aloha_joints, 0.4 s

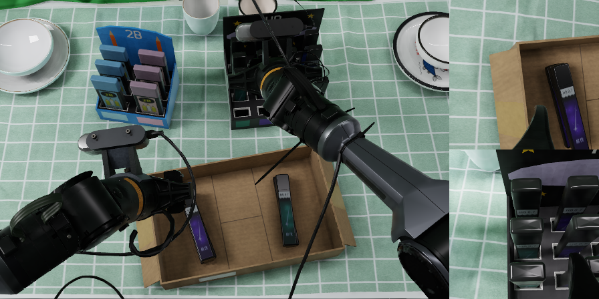R joints 36 111 -84 -36 35 53, 457 -61 138, 67 7 -74, 11 -99 0, 22. L joints -49 73 -58 15 57 -61, 228 108 174, 38 -16 -91, 7 -98 20, 61. Camera 4 -2 851, 39 2 -92, 1 -100 -1
[-0.849, 1.276, -1.014, 0.256, 0.993, -1.065, 0.61, 0.628, 1.935, -1.464, -0.635, 0.609, 0.928, 0.22]

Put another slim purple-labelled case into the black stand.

[-0.849, 1.276, -1.014, 0.256, 0.993, -1.065, 0.62, 0.628, 1.951, -1.438, -0.667, 0.574, 0.968, 0.00]
